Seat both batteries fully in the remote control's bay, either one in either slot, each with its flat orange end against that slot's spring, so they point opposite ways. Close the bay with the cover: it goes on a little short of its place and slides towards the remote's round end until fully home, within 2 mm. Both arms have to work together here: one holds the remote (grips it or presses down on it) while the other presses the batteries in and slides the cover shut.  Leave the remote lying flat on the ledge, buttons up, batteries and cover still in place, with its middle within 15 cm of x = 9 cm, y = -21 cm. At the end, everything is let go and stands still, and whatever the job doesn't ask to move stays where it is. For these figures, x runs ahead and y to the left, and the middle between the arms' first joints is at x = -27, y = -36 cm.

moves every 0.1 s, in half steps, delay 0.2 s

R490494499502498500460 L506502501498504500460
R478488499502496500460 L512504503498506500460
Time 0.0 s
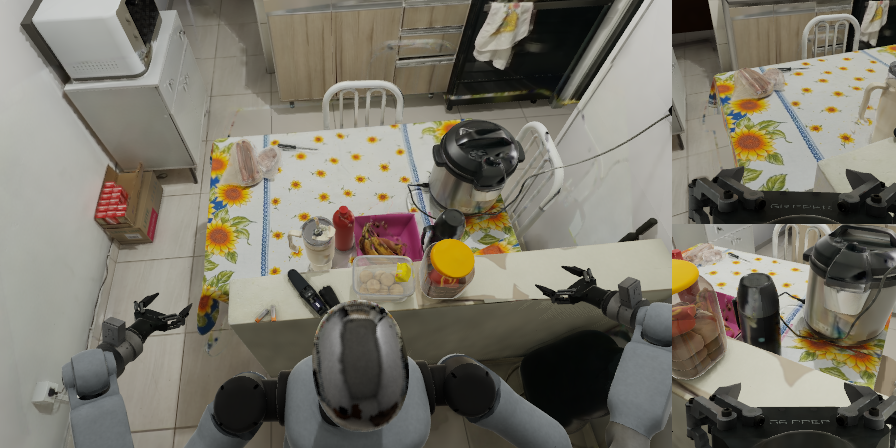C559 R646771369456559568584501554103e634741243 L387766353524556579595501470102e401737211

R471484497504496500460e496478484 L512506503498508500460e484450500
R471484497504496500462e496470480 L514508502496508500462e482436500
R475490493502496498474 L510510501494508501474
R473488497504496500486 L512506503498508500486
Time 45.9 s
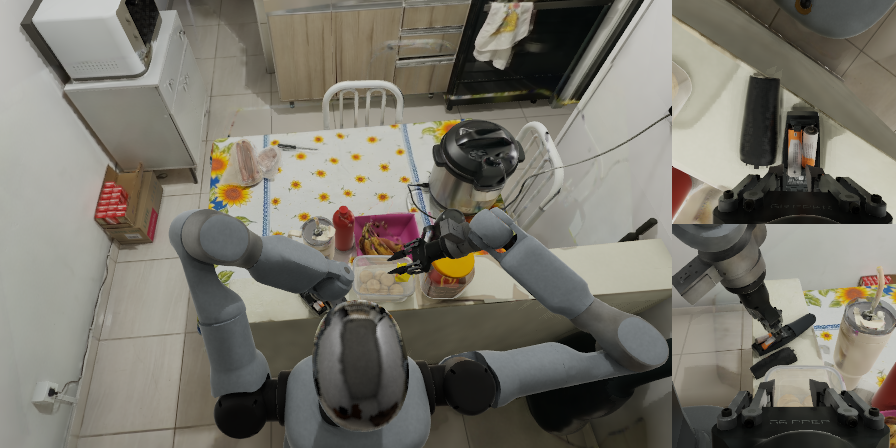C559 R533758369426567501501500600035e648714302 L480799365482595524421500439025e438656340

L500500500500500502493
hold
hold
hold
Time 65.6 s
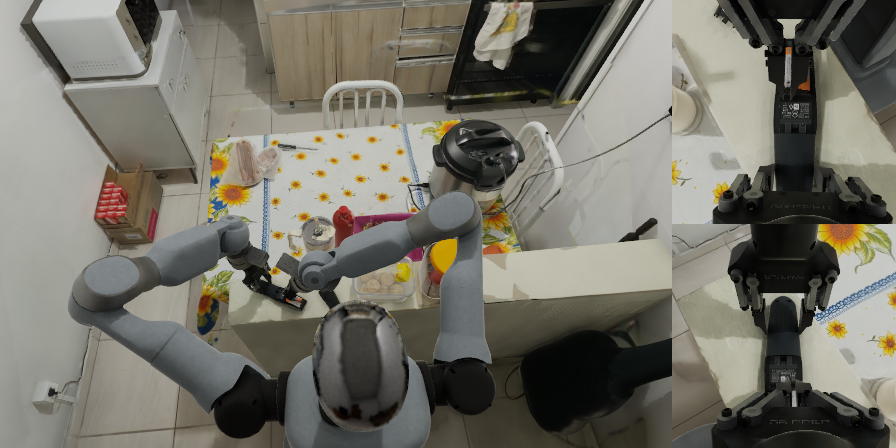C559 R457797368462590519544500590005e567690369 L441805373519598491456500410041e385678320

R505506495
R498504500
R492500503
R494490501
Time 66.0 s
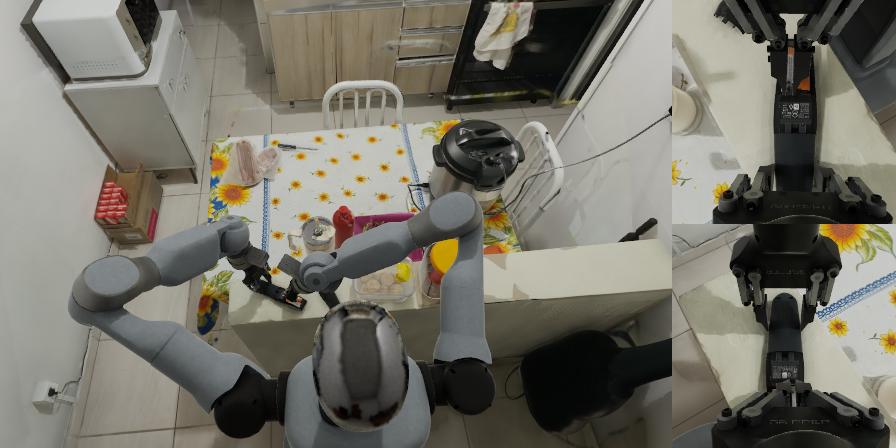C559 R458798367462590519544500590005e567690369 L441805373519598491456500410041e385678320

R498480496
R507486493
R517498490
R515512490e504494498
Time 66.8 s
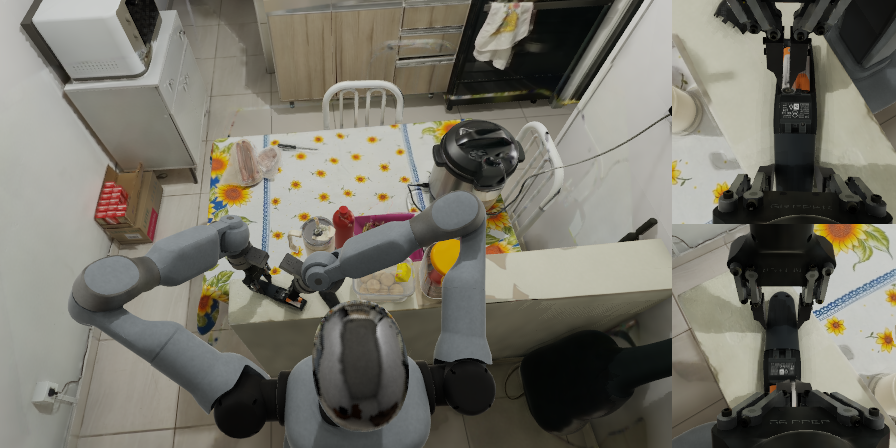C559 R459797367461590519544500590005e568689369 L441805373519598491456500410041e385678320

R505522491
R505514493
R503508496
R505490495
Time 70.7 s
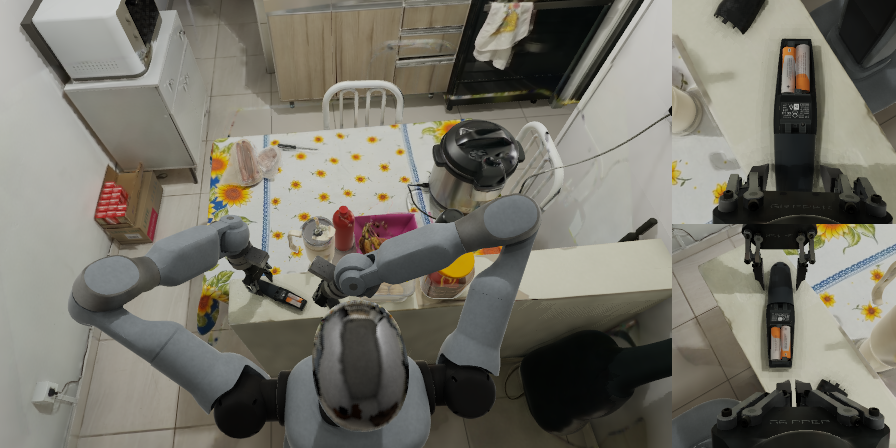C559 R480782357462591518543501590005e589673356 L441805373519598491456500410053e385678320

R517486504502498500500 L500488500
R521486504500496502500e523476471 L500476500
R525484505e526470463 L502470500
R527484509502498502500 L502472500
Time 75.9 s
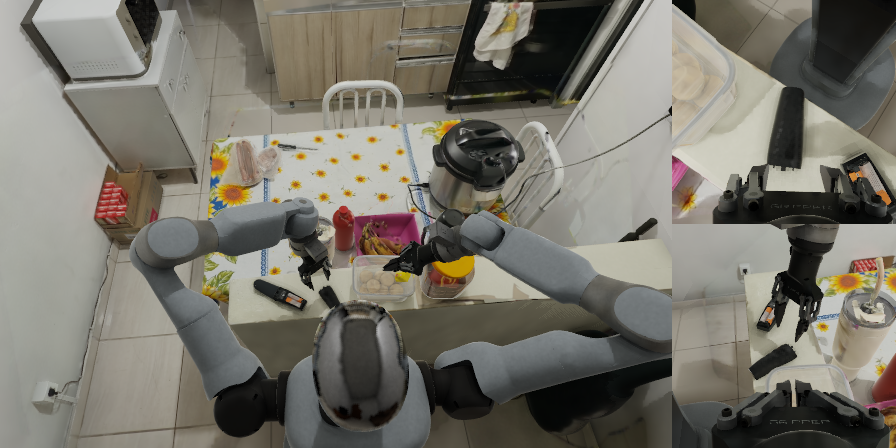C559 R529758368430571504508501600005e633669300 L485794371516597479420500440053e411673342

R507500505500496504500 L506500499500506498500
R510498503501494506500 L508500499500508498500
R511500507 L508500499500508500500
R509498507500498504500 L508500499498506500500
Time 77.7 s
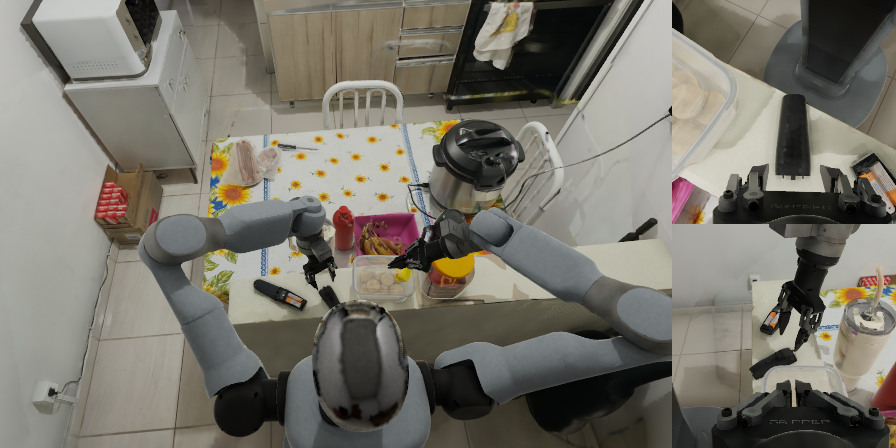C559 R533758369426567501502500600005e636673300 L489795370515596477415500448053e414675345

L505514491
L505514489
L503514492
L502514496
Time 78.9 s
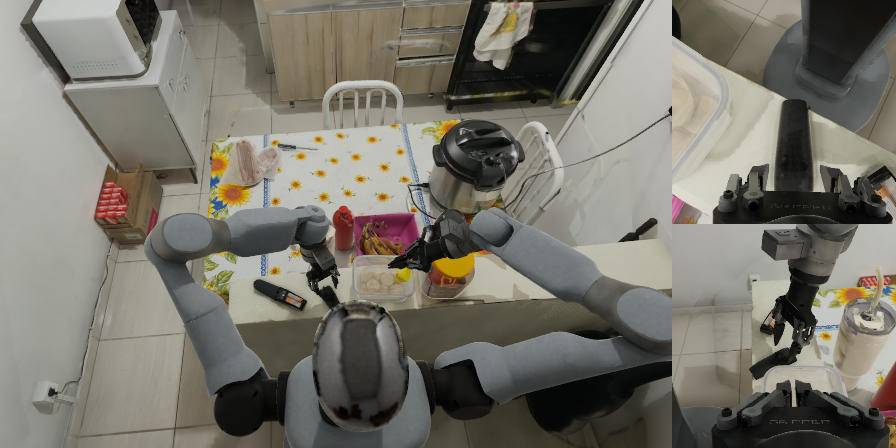C559 R533758370426567501502500600005e636673300 L490801368515596476415500448053e415678347

L500512500
L500508500
L500506500
L500508500
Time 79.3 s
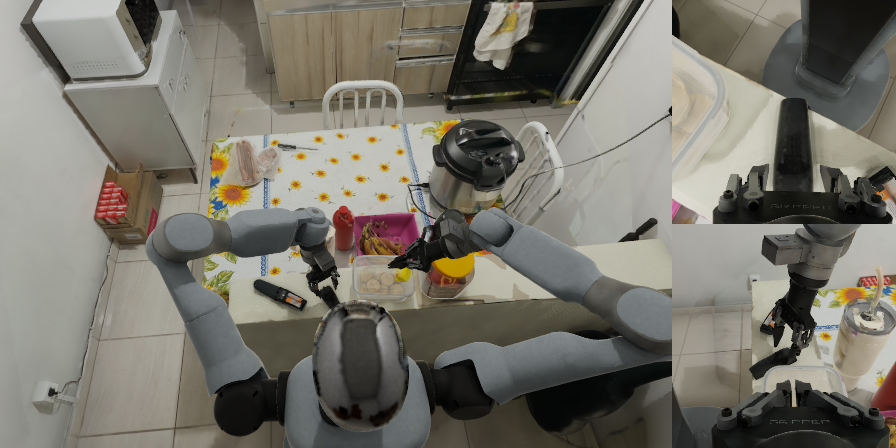C559 R533758370426567501502500600005e636673300 L490803368515596476415500448053e415678348

L500508500
L502510500
L502510500
L500508500
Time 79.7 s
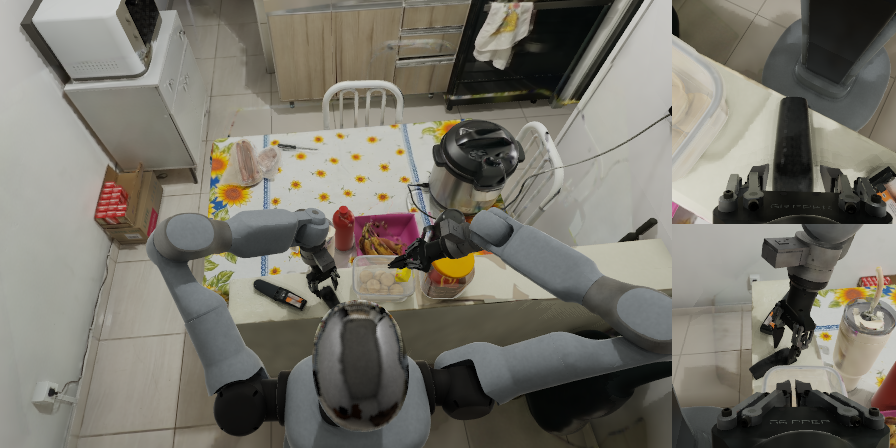C559 R533758370426567501502500600005e636673300 L490804368515596476415500448053e415679348

hold
hold
hold
hold
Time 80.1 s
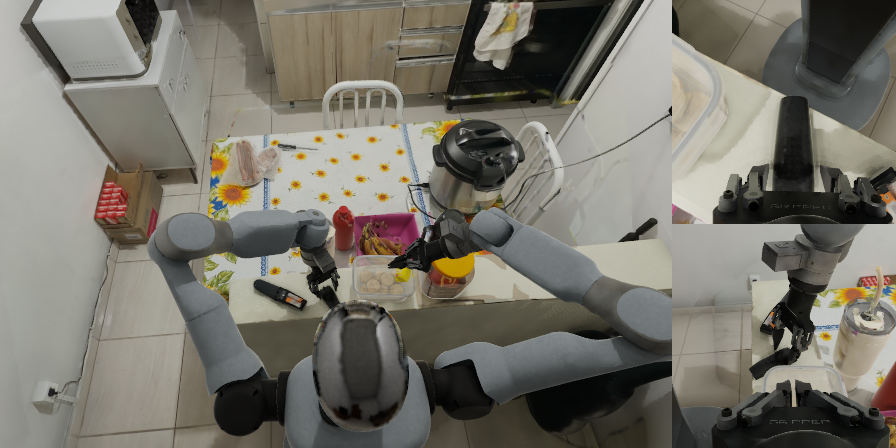C559 R533758370426567501502500600005e636673300 L490805368515596476415500448053e416679349

L500500502500498502478
L500500500500498502478
L500500498500500500485
L500500500500500500489
L500500500500500500489
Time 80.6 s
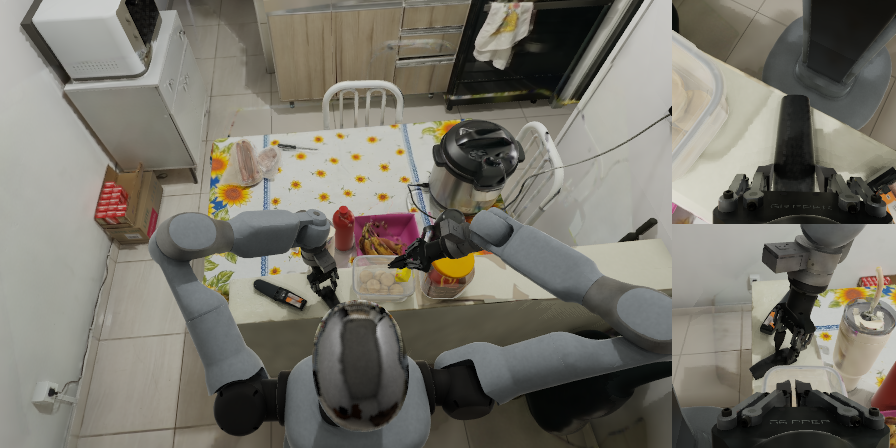C559 R533758370426567501502500600005e636673300 L490805368514596477415500447043e416679349

L500498500500500500489
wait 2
L500488500
L500476500
L500470500
L500476500
L498478500
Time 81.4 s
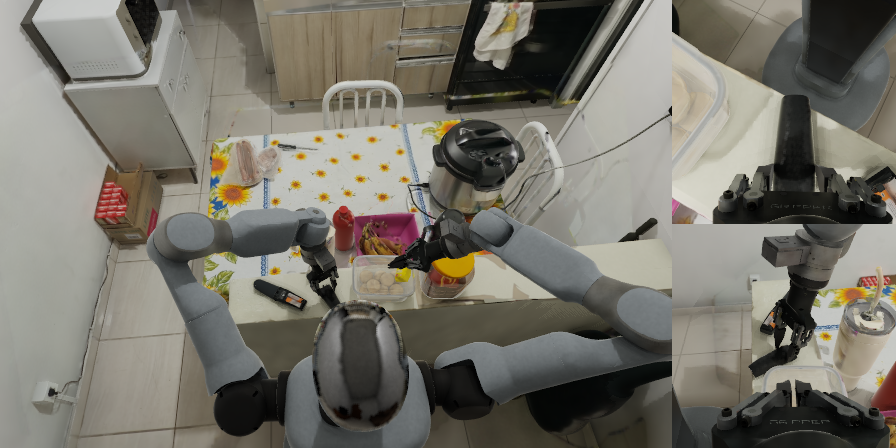C559 R533758370426567501502500600005e636673300 L490802368514596476415500447043e416678348

L494474501500496500490
L492470503
L494480503
L489488505500496498490
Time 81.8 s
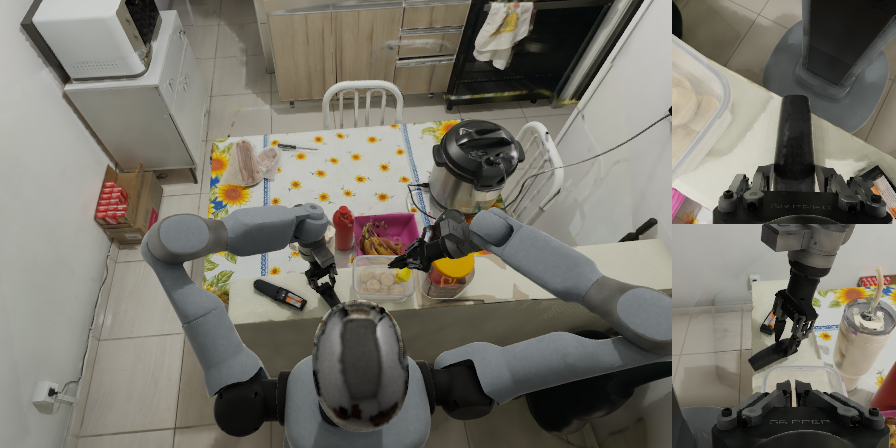C559 R533758370426567501502500600005e636673300 L489797368515596477416500446043e414676345

L481490506500492498490
L473488509500490500490
L482492504498494500490
L481496506498494500490
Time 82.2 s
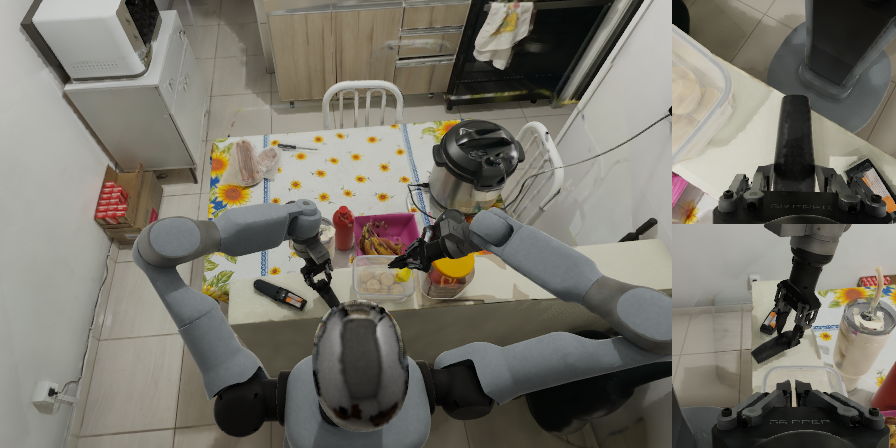C559 R533758370426567501502500600005e636673300 L485794370516596478418500442043e410675342

L477498511500492498490
L471498513500492498490e472512487
L479498509500494500490
L481500508500494500490
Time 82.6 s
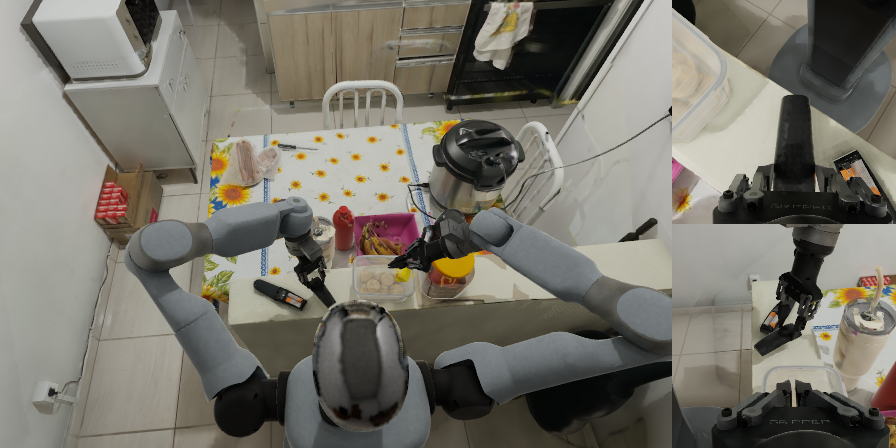C559 R533758370426567501502500600005e636673300 L481793371518596478421500438043e406675340

L477502509500492500490
L471500512498490500490
L471498512498490500490
L471498513500488498490
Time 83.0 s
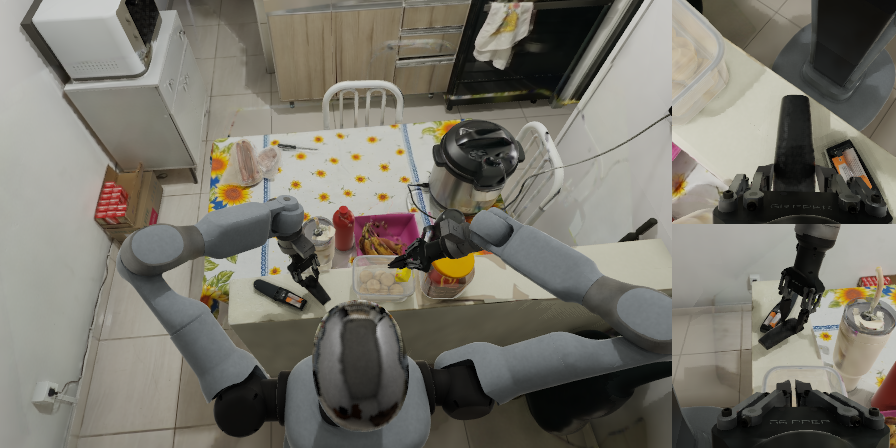C559 R533758370426567501502500600005e636673300 L476794373519596478425500434043e402676338

L477500509500490498490
L481500508500490500490
L481498510500490500490
L483498510500492498490
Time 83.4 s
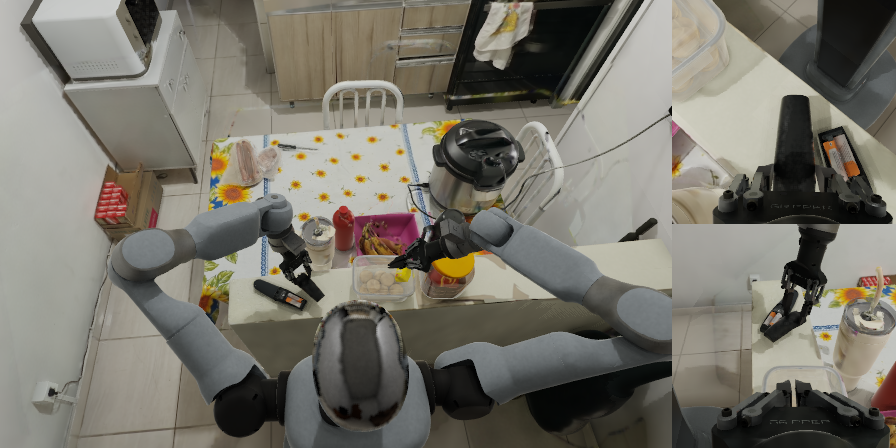C559 R533758370426567501502500600005e636673300 L472794374521595479429500429043e399677335

L483500508500490498490
L483500506500490500490
L485500506500490500490
L489498505500490498490
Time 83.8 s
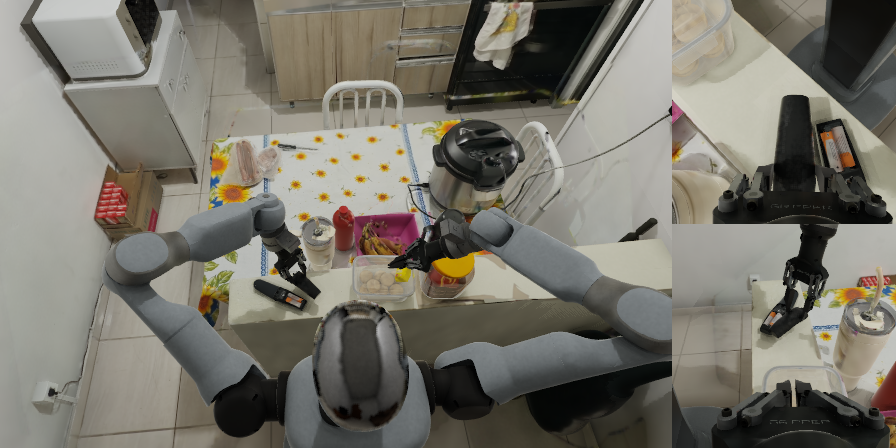C559 R533758370426567501502500600005e636673300 L467794376523595480435500424043e396678333

L489498507500490498490
L489500507500492498490
L493500505
L493498505500494500490
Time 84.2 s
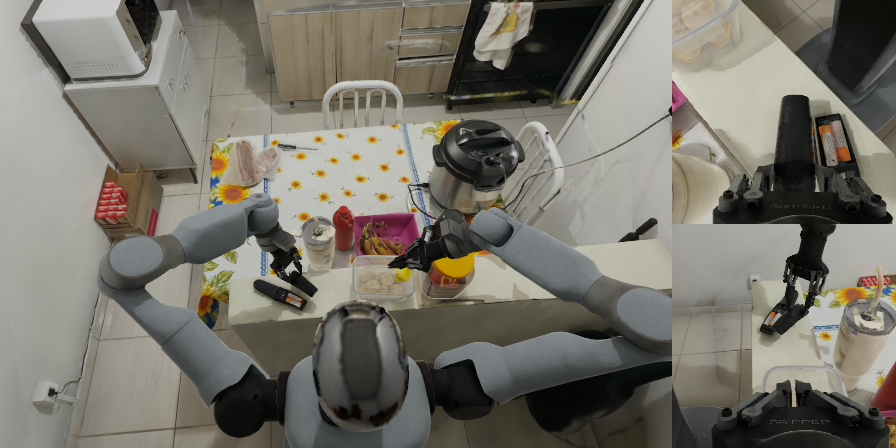C559 R533758370426567501502500600005e636673300 L465794377525595481439500420043e394679331

L493498507500492500490
L493500507500492500490
L495500505500494498490
L493498505500492498490e487512493
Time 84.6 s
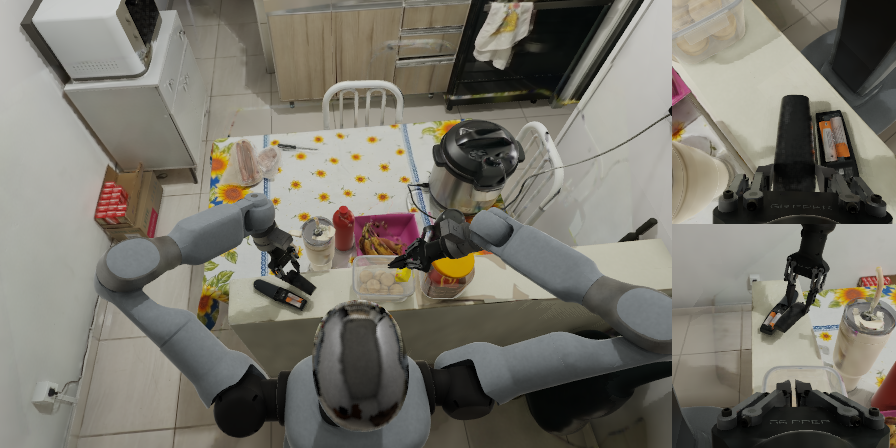C559 R533758370426567501502500600005e636673300 L464794377526595482443500418043e393679330

L491498505500490500490
L492500503498492500490
L496500502
L494502503500492498490
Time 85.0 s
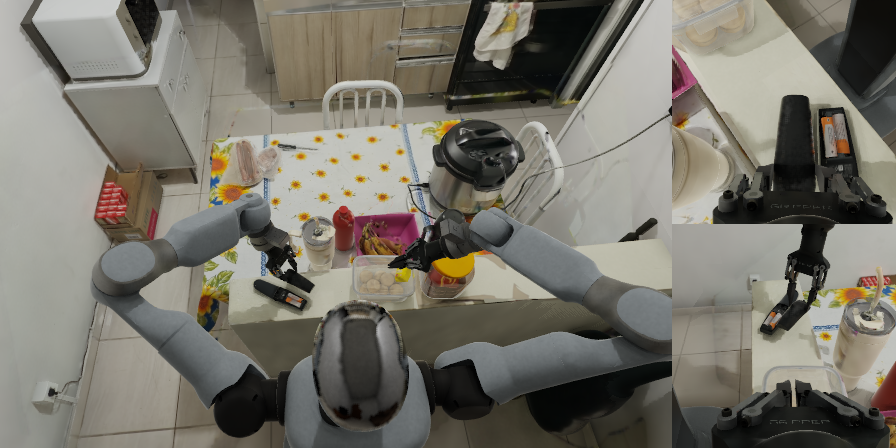C559 R533758370426567501502500600005e636673300 L462793378528595483447500415043e391680329

L492502503500488498490
L492502501500492498490
L494498503500494500490
L492500503498490500490
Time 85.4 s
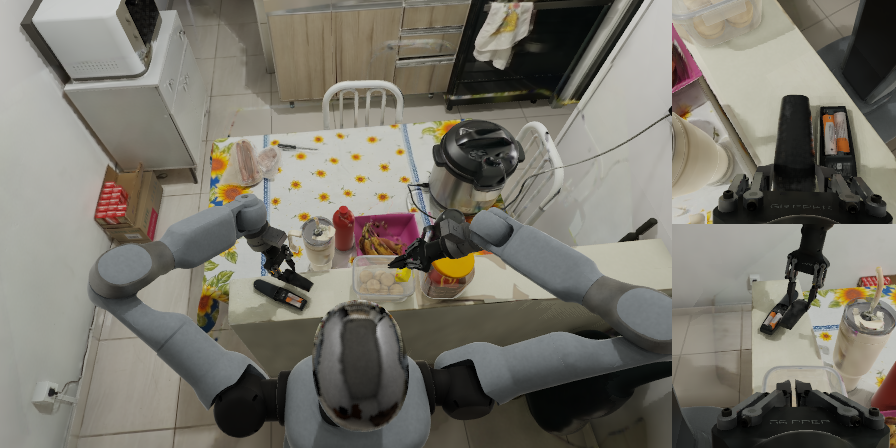C559 R533758370426567501502500600005e636673300 L461794379529594484452500412043e389681328

L496498502500494498490
hold
hold
hold
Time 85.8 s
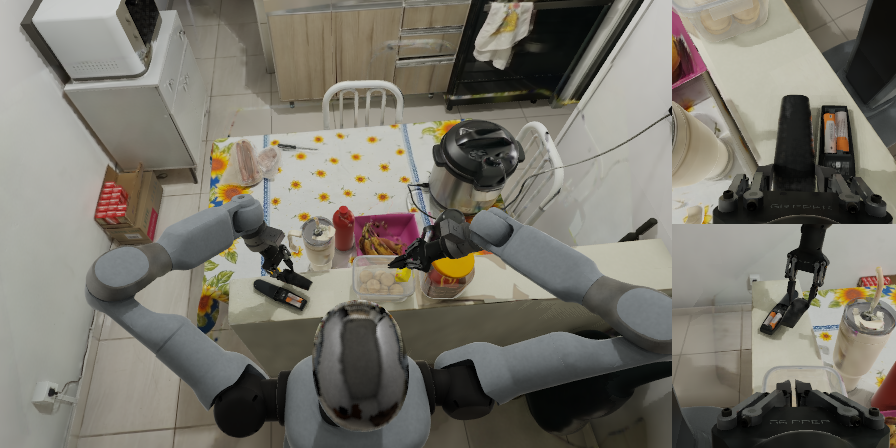C559 R533758370426567501502500600005e636673300 L460793379530594485456500410043e388681326

hold
L499502490
L495504478
L494506470
L494506468
L497506472
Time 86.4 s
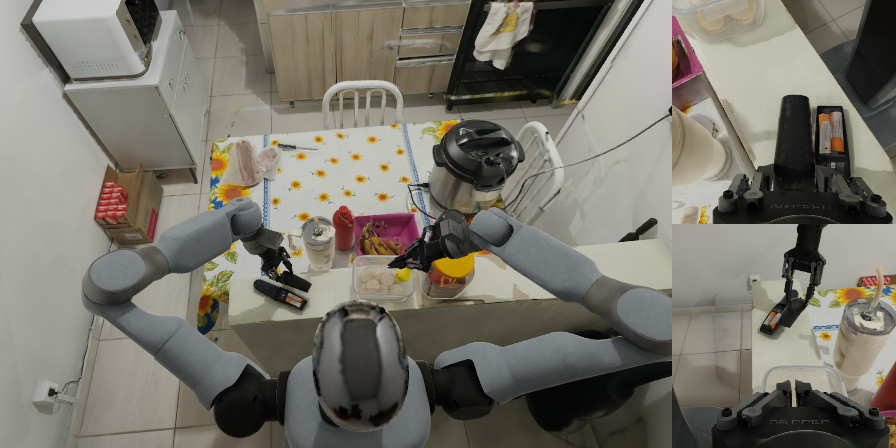C559 R533758370426567501502500600005e636673300 L459794376531594486456500410043e386682324

L497506476
L497504478
L495504478
L497504478
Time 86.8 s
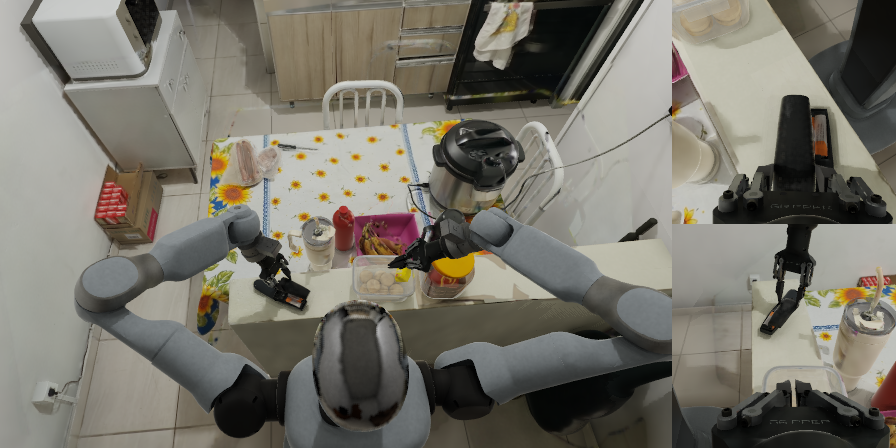C559 R533758370426567501502500600005e636673300 L458795371531594485456500410043e384682321

L498504480
L498502484
L496502486
L497502488
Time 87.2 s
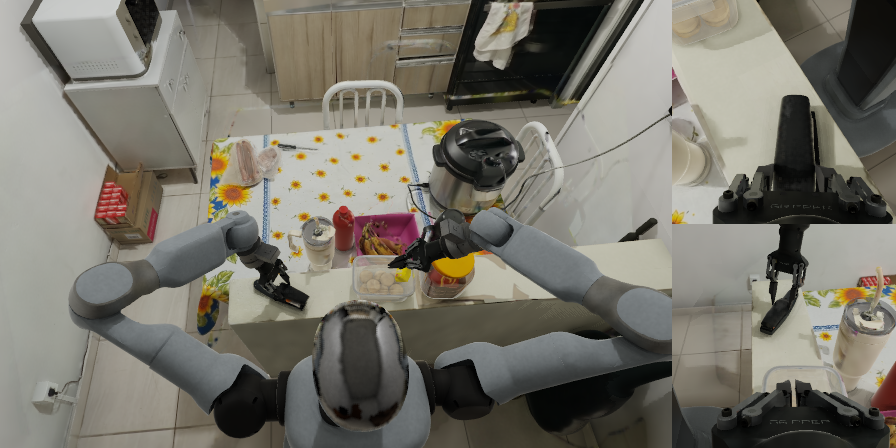C559 R533758370426567501502500600005e636673300 L458796367531594485456500410043e382683318

L499506494
L500508498
L500512498
L500512498
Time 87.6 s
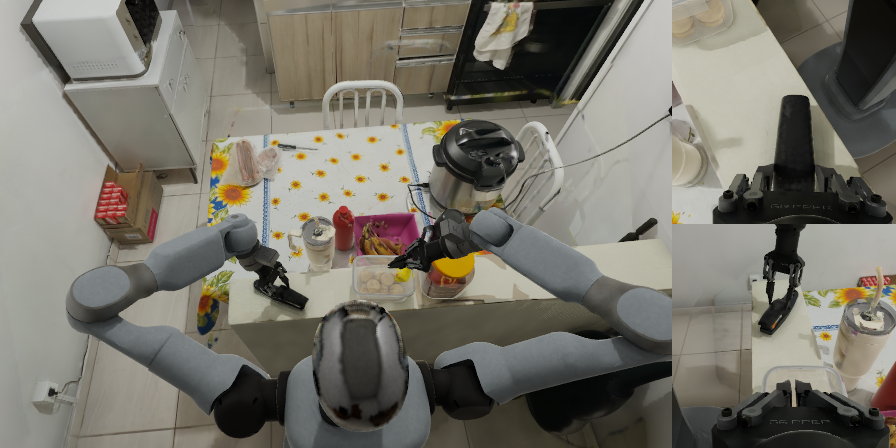C559 R533758370426567501502500600005e636673300 L457796366531594486456501410043e381683317

L500510498
L500510498
L500510498
L500512498
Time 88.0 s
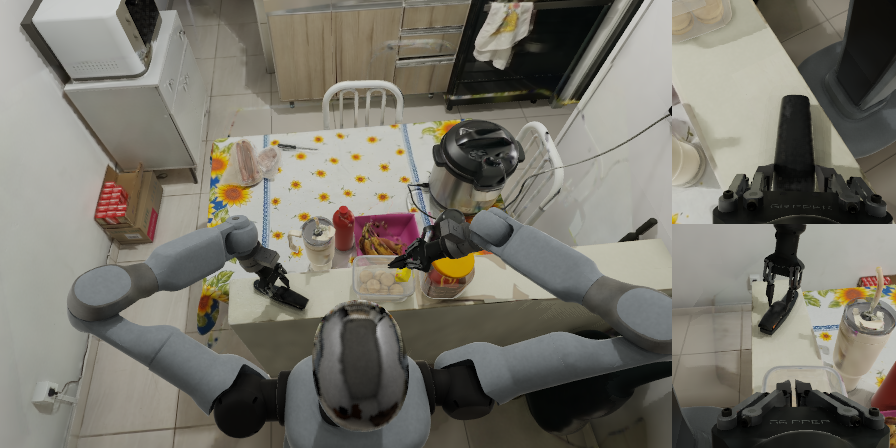C559 R533758370426567501502500600005e636673300 L457798366531594486456501410043e381684317

L500510498
L500510498
L500510500
L500508500
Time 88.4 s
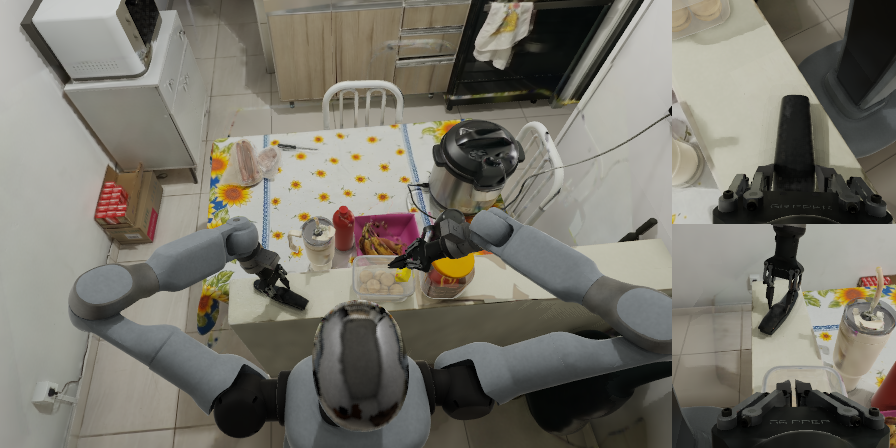C559 R533758370426567501502500600005e636673300 L457800366531594486456501410043e381684318

L498506500
L498506500
L498506500
L500504500
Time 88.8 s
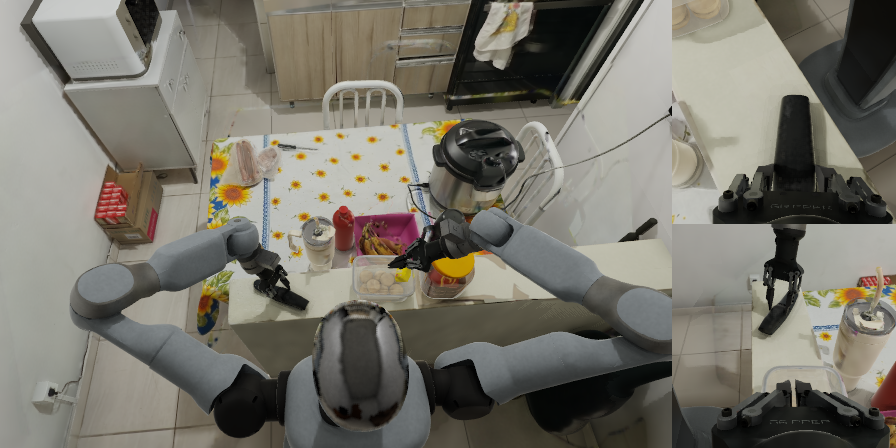C559 R533758370426567501502500600005e636673300 L457801366531594485456501410043e382685319

hold
hold
R490506497 L500502500498498500519
R481512494500502498500 L500502500498498500519
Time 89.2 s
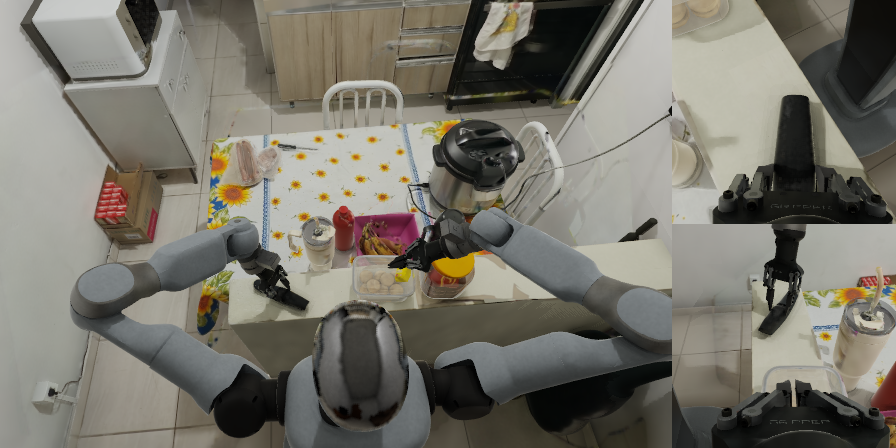C559 R533758370426567501502500600005e636673301 L457801366531594485456500410043e382685319

R474516487 L500500500500500500515
R472516485498502498500
R474516485
R474516485498502498500
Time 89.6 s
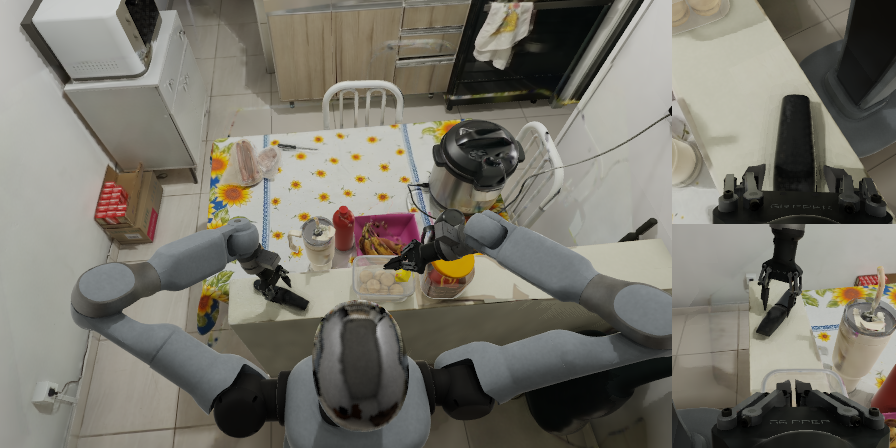C559 R529760369426567503504499600005e635672302 L457801366531594485457500410061e382685319

R474516487498504496500
R478514486
R478514486
R476516489498502498500
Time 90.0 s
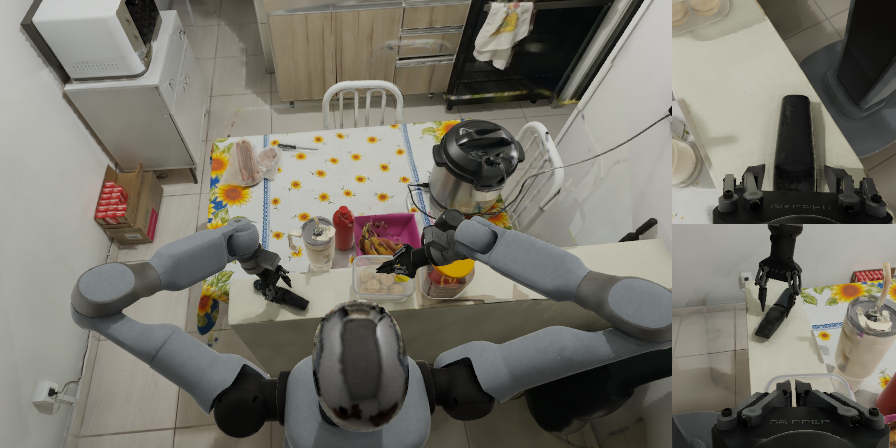C559 R524762368427568505506500600005e633671305 L457801366531594485457500410061e382685319

R474518487498504498500
R474518485e494500519
R474518483498502496500
R474516485
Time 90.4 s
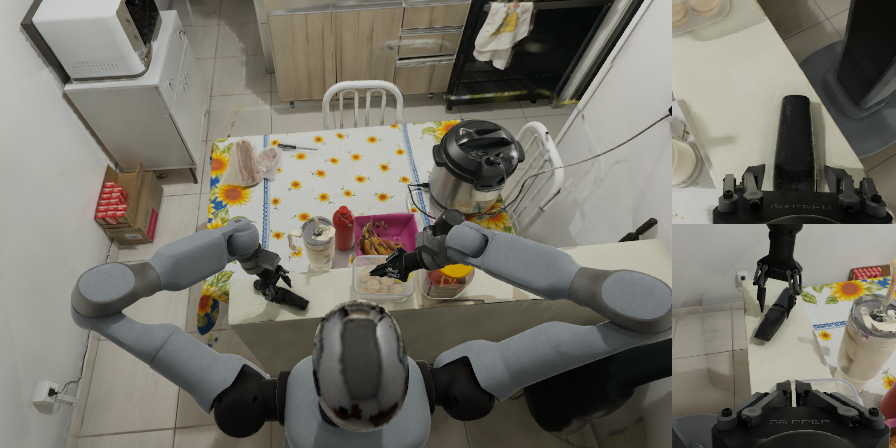C559 R520765367428569506509500600005e631669309 L457801366531594485457500410061e382685319

R474516485500500498500
R478514488500502498500
R478514485498502498500 L498500500
R476516485498502496500 L496502500
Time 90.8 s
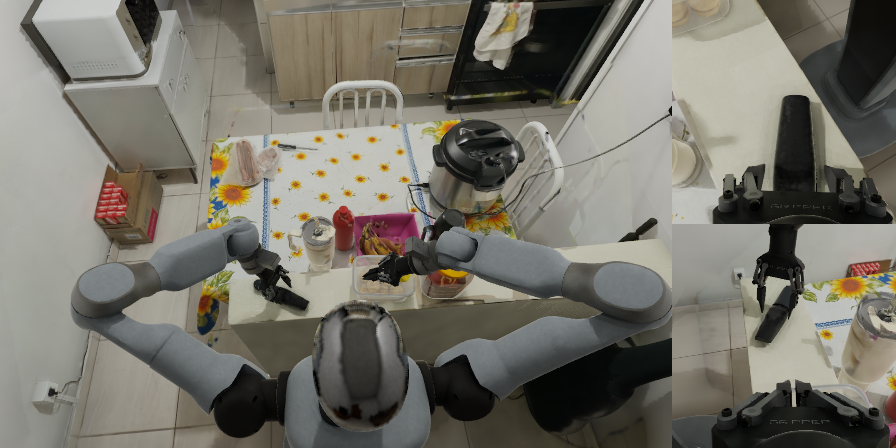C559 R515768366429570508511500599005e629668313 L457801366531594485457500410061e382685319

R476518485498502496500 L494502501
R474518485498502496500e487500526 L494502501
R474518485498504498500e487502528 L492502503
R474516485500502498500 L492502503
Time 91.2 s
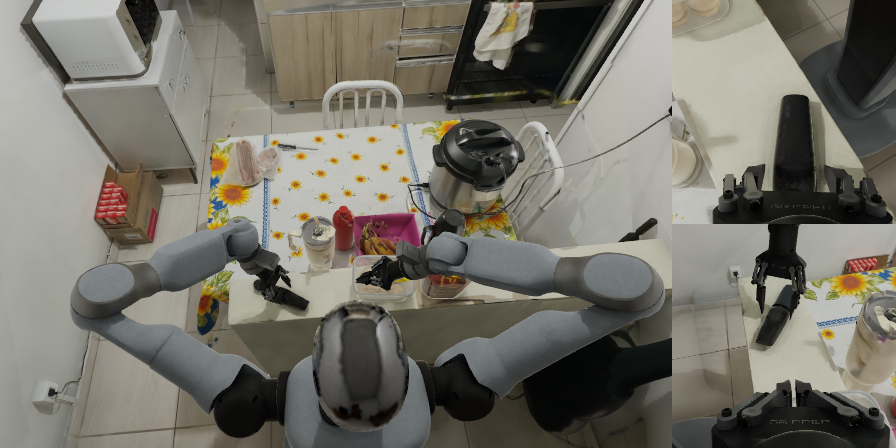C559 R510771364431572509514501599005e626667317 L457801366531594485456500410061e382685319

R482514486 L494502503
R480514486498502498500 L494502503
R476514489498506496500 L492502503
R474516483 L492502503
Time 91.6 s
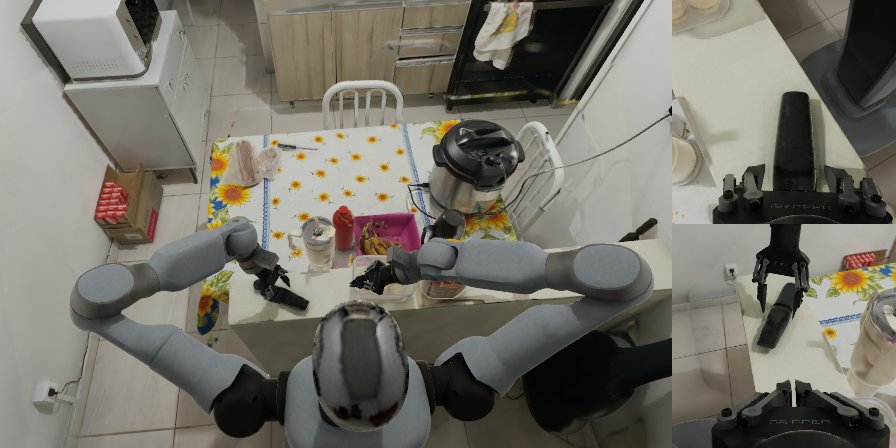C559 R506774363432572511517500599005e623666322 L456802366531594485456500410061e381685319

R474518483500502496500 L492502503
R476518485498504496500 L492502503
R482512484e486504522 L492502503
R480512488498502498500e485504524 L492504503500500502500
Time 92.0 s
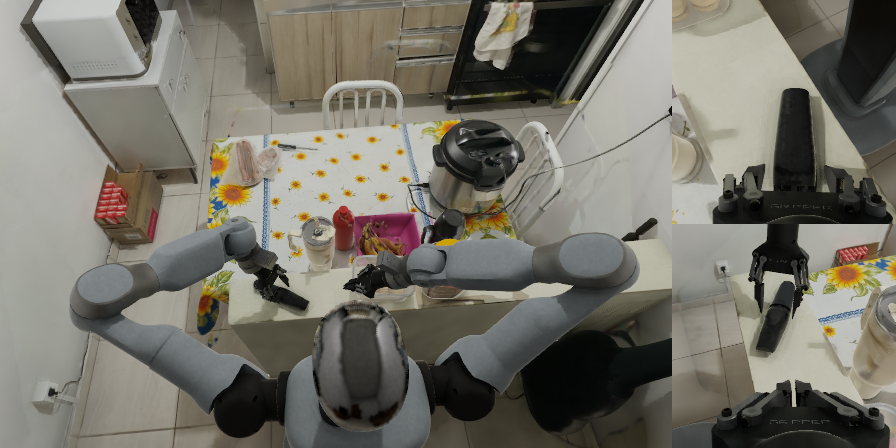C559 R500777361434574514521501598005e617665329 L455802367531594485456500410061e381685318

R476514489498506498500 L492504503
R476518485500504496500 L492502503
R476518483500504496500 L491502505500498502500
R480512484 L492502503
